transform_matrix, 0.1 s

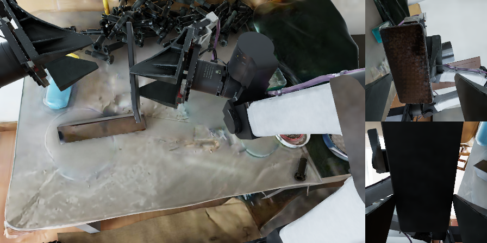R 342 -36 185, 44 90 -1, 14 -8 -99, 79. L 378 49 226, 36 -93 7, -28 -4 96, 87. Camera 60 1 563, 43 -21 -88, -23 -97 12
right matrix: 0.886 0.139 0.442 0.342 -0.434 -0.085 0.897 -0.036 0.162 -0.987 -0.015 0.185; gripper: 0.079
left matrix: 0.887 -0.283 0.364 0.378 0.368 -0.043 -0.929 0.049 0.279 0.958 0.066 0.226; gripper: 0.087

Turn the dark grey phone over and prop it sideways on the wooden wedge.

right matrix: 0.891 0.151 0.427 0.341 -0.428 -0.032 0.903 -0.026 0.150 -0.988 0.036 0.199; gripper: 0.060
left matrix: 0.897 -0.179 0.405 0.379 0.409 -0.017 -0.912 0.042 0.170 0.984 0.058 0.204
